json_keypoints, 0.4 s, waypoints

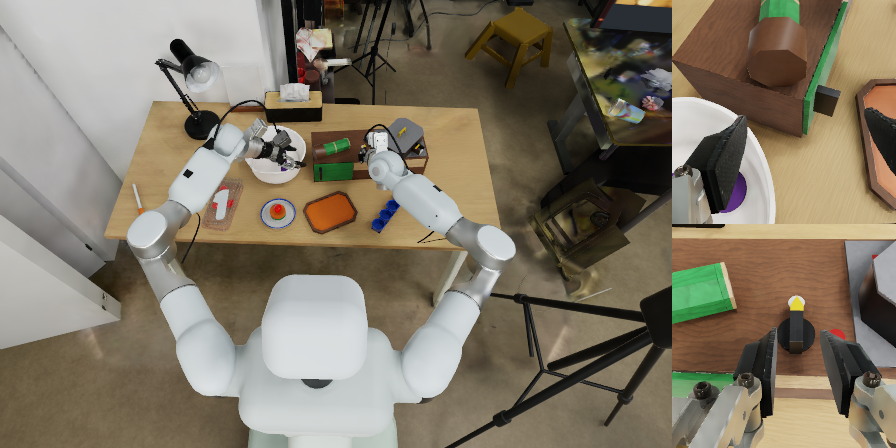R 771 -133 162, 76 11 -64, 14 -99 -1, 30. L 727 98 170, 36 -64 -67, -87 -49 0, 69. Camera -146 -24 1243, 50 -1 -87, 2 -100 2
{"right": {"points": [680.0, -146.9, 239.4, 767.4, -108.6, 162.4, 774.5, -157.8, 162.0]}, "left": {"points": [683.4, 175.1, 250.6, 688.1, 75.8, 170.0, 765.8, 119.8, 169.6]}}

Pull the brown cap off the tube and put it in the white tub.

{"right": {"points": [679.8, -146.8, 239.1, 767.3, -108.4, 162.4, 774.4, -158.0, 162.0]}, "left": {"points": [723.7, 154.2, 260.3, 720.0, 56.0, 178.1, 800.8, 94.4, 177.4]}}
